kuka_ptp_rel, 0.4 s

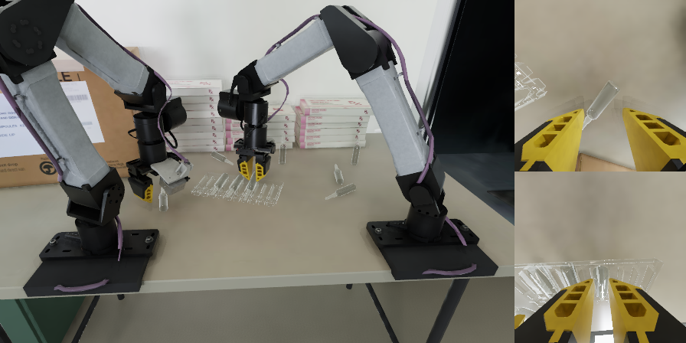R joints 52 123 91 -61 -7 71, 227 13 32, -12 4 -99, -33 -94 0, 17. L joints -25 76 35 -51 0 109, 160 239 30, -2 2 -100, -73 68 3, 51. Camera -454 42 411, 88 -5 -47, -5 -100 0

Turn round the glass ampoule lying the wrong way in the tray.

R: PTP_REL {A1 0.59, A2 -0.39, A3 -0.59, A4 0.28, A5 0.08, A6 0.53}
R: GRIP(2.4)
L: PTP_REL {A1 -0.37, A2 1.04, A3 -1.37, A4 2.39, A5 0.00, A6 -0.36}
L: GRIP(50.4)
